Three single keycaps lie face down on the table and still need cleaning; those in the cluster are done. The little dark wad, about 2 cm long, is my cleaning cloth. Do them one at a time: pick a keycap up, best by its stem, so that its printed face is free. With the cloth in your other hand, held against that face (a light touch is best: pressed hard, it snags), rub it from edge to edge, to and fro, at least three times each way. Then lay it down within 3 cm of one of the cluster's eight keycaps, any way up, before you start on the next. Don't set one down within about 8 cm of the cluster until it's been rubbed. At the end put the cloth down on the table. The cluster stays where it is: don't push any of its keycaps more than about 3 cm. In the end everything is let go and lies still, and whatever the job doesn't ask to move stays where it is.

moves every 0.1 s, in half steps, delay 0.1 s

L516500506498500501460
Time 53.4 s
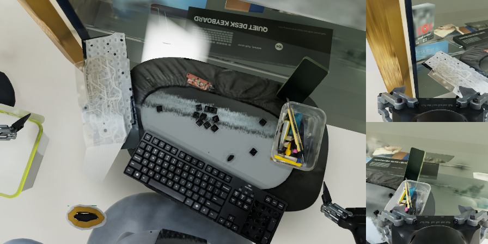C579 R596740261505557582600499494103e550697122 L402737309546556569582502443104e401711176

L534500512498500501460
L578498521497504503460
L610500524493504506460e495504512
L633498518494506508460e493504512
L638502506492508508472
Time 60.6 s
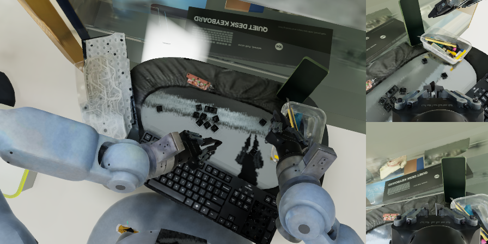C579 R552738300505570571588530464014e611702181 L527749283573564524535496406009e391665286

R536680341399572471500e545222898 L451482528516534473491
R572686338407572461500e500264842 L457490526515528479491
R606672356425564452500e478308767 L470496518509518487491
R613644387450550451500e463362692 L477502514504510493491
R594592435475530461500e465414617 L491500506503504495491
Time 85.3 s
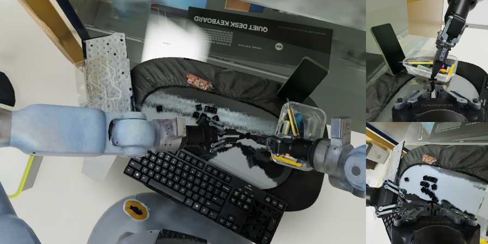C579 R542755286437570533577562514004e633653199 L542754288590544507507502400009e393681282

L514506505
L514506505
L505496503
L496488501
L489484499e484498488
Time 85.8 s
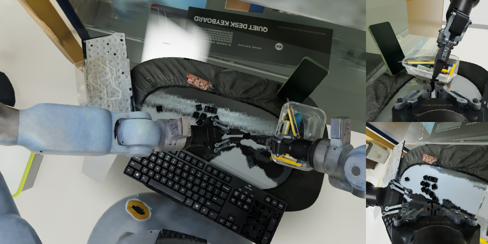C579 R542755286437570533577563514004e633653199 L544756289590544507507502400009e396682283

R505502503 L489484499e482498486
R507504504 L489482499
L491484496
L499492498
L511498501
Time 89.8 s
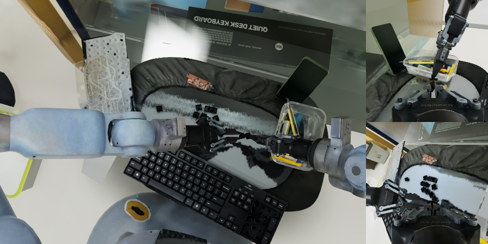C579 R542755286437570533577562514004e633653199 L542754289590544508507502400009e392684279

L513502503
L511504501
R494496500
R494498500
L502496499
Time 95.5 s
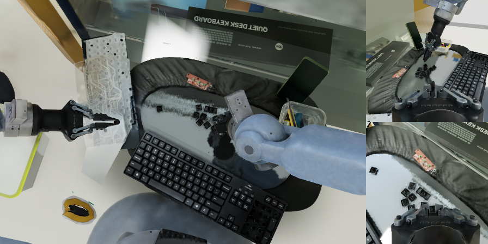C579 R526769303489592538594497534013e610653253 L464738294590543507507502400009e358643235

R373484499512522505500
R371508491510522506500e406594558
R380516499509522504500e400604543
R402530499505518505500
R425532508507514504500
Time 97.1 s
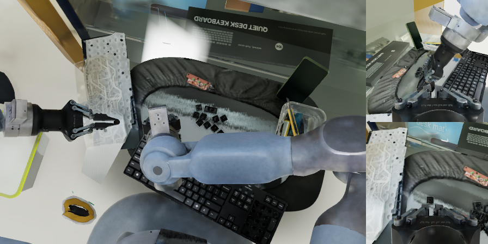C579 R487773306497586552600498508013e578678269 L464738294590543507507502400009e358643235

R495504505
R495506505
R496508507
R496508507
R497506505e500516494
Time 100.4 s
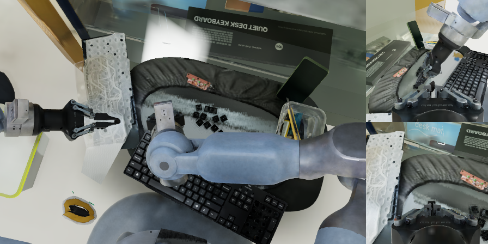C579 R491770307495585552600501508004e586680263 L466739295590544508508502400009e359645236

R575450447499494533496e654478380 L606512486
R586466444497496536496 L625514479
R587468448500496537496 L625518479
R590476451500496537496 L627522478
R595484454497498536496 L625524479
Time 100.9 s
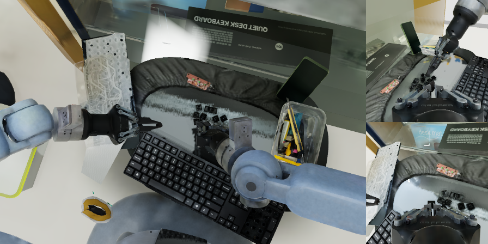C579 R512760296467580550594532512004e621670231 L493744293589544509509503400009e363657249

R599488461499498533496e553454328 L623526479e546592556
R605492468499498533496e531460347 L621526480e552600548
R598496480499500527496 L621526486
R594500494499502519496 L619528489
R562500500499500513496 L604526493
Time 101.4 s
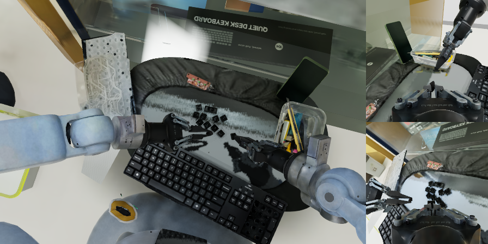C579 R534755286442566548579560514004e633658195 L524751290590544508508502400009e376678264

R545504505500502506496 L588524495
R519502501 L557518497e544552509
R508502500 L537510498e527538499
L517504502
L508500500
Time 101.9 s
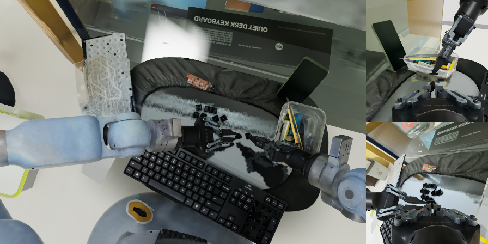C579 R542756287439563548576563513004e633656190 L540756289590543507507502400009e388692270

hold
hold
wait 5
L508494500
L516492500
L512486499
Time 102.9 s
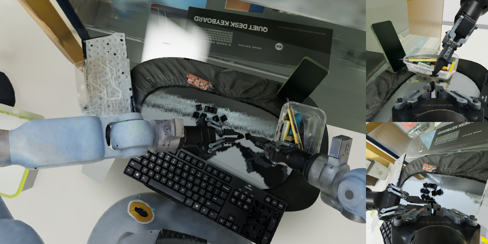C579 R541755287439563548576563513004e633656190 L542756289590544508507502400009e389692270

L504482501
L496484499
L491484498
L498490501
L509496502
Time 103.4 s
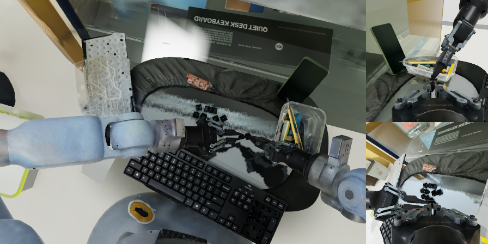C579 R541755287439563548576563513004e633656190 L541754288590544508507502400009e389692270

L516502504
L516504504
L514506505
L514506505
L504496501
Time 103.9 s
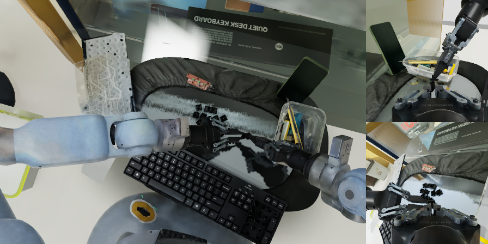C579 R542756287439563548576563513004e633656190 L544756289590544507507502400009e391693271

L497488497
L491484496
R504502501 L489484497
R509504502 L489482497
R504502501 L490482494
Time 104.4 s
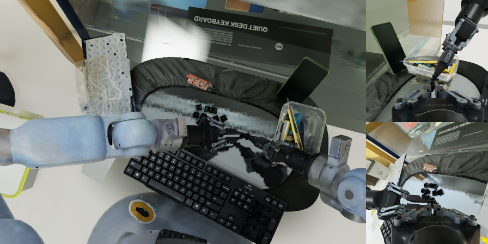C579 R541755287439563548576563513004e633656190 L542754289589544508508502400009e390693270

L499492498e495504491
L511500501e507512496
L513508501
R496498499 L513508503
R491496498 L513510503
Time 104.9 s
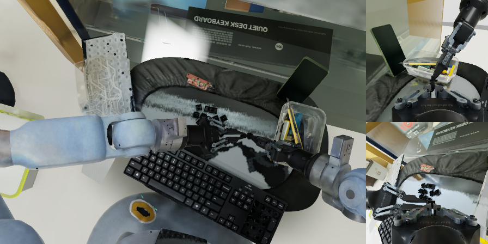C579 R542756287440564548577563513004e633656190 L543754289590543508507502400009e390693270

R493498498 L515510500
R496498499 L506498498
L497488497
L489486497
R505502503 L487484497
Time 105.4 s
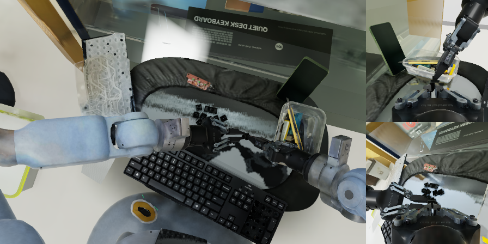C579 R540755286438563547576564514004e633656190 L544755289590544508507502400009e391694270

R509504502 L487484497
R507502502 L490482494
R504502501 L501490498
L512498499
L517502502
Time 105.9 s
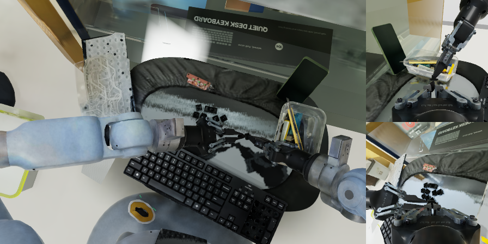C579 R541755287439563548576564513004e633656190 L541754289590544508508502400009e389693269

L517504502
L515506502
R496498499 L513508503
L504498499e502508493
L497488495e493502489
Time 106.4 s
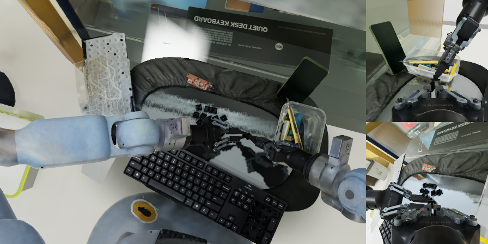C579 R541756287439563548576563513004e633656190 L544756289590544508507502400009e391695270

L490484494
R505502503 L488484495
R509504502 L488484495
R504502501 L490484492
L501490496
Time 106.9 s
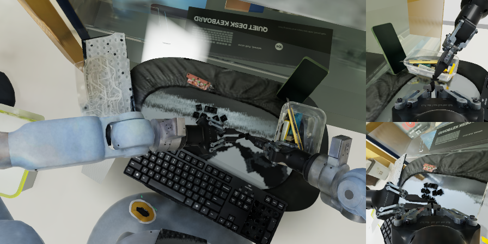C579 R541755287439563548576564513004e633656190 L541754289589544508508502400009e389694268

L512498499
L515506502
R498496499 L515508502
R493496498 L515508500
R496498499 L515508500
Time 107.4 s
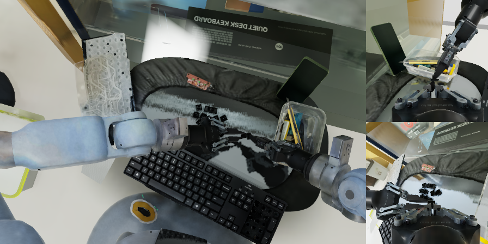C579 R542756287439564548576563513004e633656190 L543755289590544508507502400009e390695269

L504498499
L495488497
L489484497
R504502501 L488484495
R507504502 L490484494
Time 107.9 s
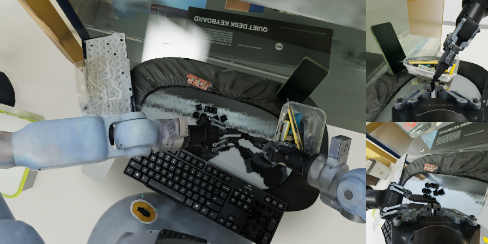C579 R541755286439563548576564514004e633656190 L543755289589544508508502400009e390695269

L490484494
L501492498
L513502501
L511504501e509514495
R496496499 L504500499e502510493
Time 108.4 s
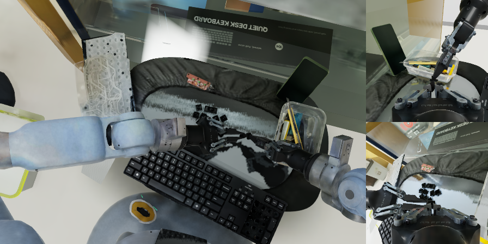C579 R542756287440564548577563513004e633656190 L542754289590544508507502400009e389694268

R496496499 L501498498
L503496497
L503496497
L504496499
L502496499
L502496499
L501496498
L501496498
L502496499
L502496499
L501496498
L501496498
L501496498
L501496498
L501496498
L502496499
L502496499
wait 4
L479492497
L455488495
R494502500504494493496 L428472494
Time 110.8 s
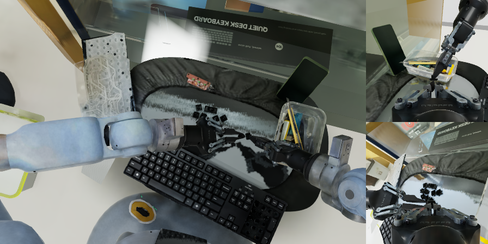C579 R542755287439563548576563513004e633656191 L540753288590543507507502400009e387693266

R488502501507488486496 L407458492
R468508504511474472496 L409450493
R457514509516464460496 L419450493e439434450
R445516511518460458496 L445466496e458456459
R445522511519460456496 L467480499
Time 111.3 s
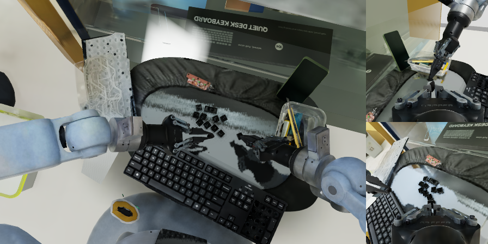C579 R536760287447574542584541535004e632659199 L520741287590543507507502400009e371677257

R440530508518460458496 L483494498
R439538506518462458496 L492502500
R449542503513470465496 L496504499
R454542500510474475496 L496506501
R476540502505486486496 L496506501
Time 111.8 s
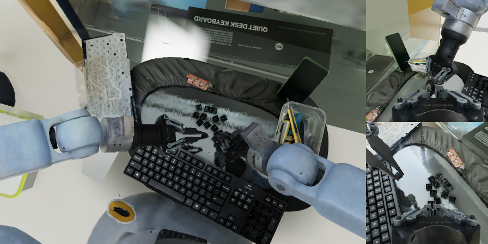C579 R524769290463584539576503565004e626666222 L517739286590543507507502400009e369674254

R490538501e482498542 L496506501
R501528502e490484532 L497506503
R505518503 L497506503
R505512503 L497506503
R502512501 L496506501
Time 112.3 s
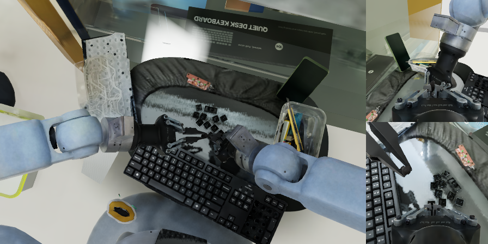C579 R522776290465585539573499568004e623666231 L517739286590543507507502400009e369674254

R502510499e493482520 L496506501
R502508499e494476524 L496506501
R505502503 L497506503
R504502501 L497506503
L496506501
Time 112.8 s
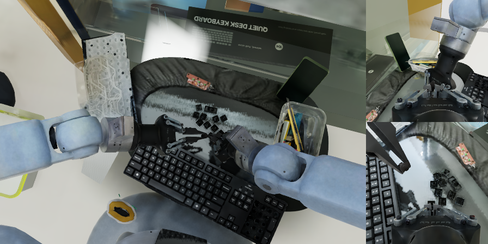C579 R522777290465585539573499568004e622664234 L517739286590543507507502400009e369674254

L496504501
L498504501
L498504501
L498504501
L498504501
L498504501
L498504501
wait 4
R500500500500500500514 L490504509500500506491
R500500500500500500509 L481508515499498511491
R503482497500500500506 L468516534498496523491
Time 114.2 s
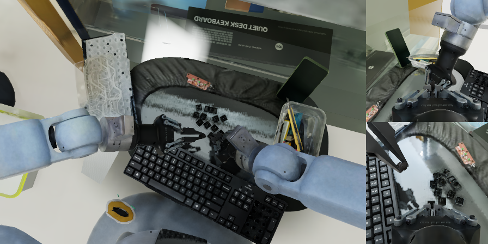C579 R522777290465585539573499568009e622663233 L515741287588546507507502400009e369674255

R507466494e508466498 L457528541497494534491
R525432485502502499500e525444469 L461532546498492538491
R543408476502504499500 L464542543496492540491
R561406465500506500500 L470548543496494540491
R570412460501508502500 L469556546496494540491
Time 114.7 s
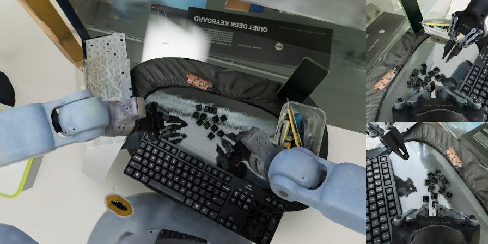C579 R530763287467586540575499566013e627654223 L504753297566574509514500401009e372673261

R571434464502508499500 L477560537496494532491
R563452466500506500500 L471566539498496532491
R543470476 L476562527499498521491e547454568
R530482488 L483554523503500510491
R511494493 L490542509
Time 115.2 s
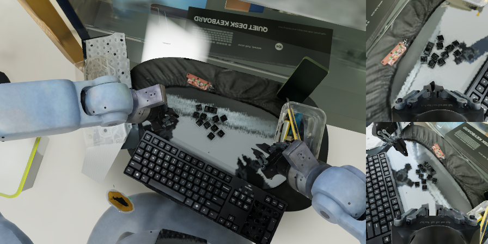C579 R546750279469586541579499561013e633646197 L498769304546588509518501402009e384665279

Re499484502 L499526504
Re500486508 L502512499e510486514
Le507484512
L501498504
L503496503
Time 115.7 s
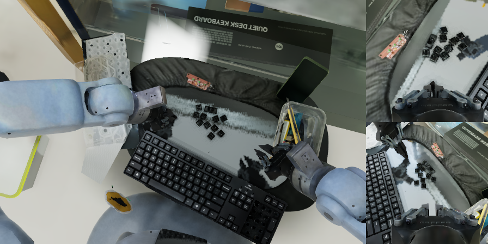C579 R547749279469586542579499561013e633644195 L497774305545589509518501402009e386664282

L502496501
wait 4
L502498501500500500515
L502498501500500500515
L500500500500500500513
hold
hold
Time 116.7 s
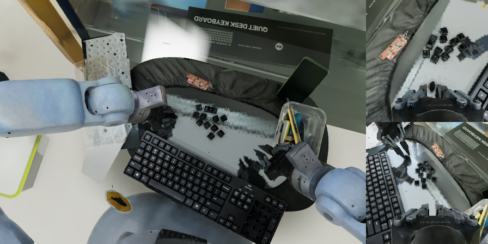C579 R547749278469586541579499562013e633644195 L497774305545589509518501402023e386664282

hold
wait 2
L498484501
L496468501
L482436503
L466412503e459436472
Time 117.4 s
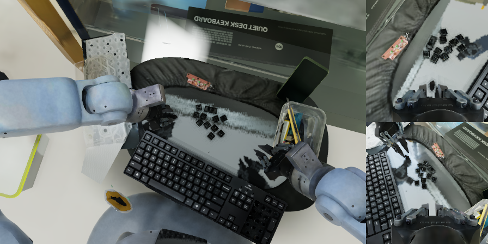C579 R547749278469586541579499562013e633644195 L496770305544589509518501402023e384661280

L450404507e448428454
L438406506
L438422506
L446436506
L462458504
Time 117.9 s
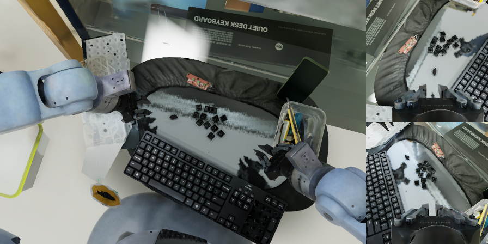C579 R547749278469586541579499562013e633644195 L482749306545589509518501402024e372648268

L476474504
L490488501
L498496501
hold
hold
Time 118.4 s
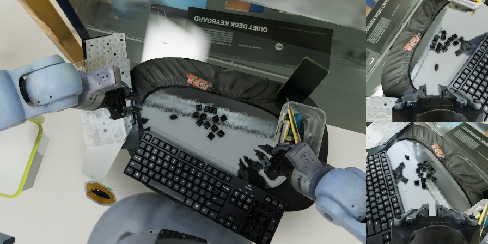C579 R547749278469586541579499562013e633644195 L477744306545589510518501402024e368644262

hold
hold
hold
hold
hold
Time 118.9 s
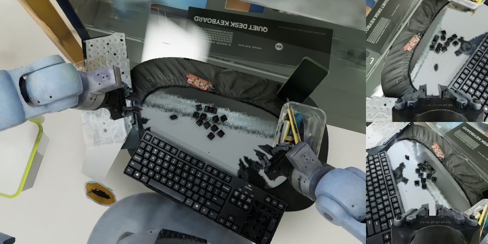C579 R547749278469586541579499562013e633644195 L477744306545589509518501402024e368644262

hold
hold
hold
hold
hold
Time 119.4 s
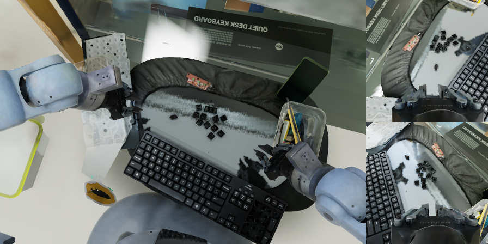C579 R547749278469586541579499562013e633644195 L477744306545589509518501402024e369644262

done
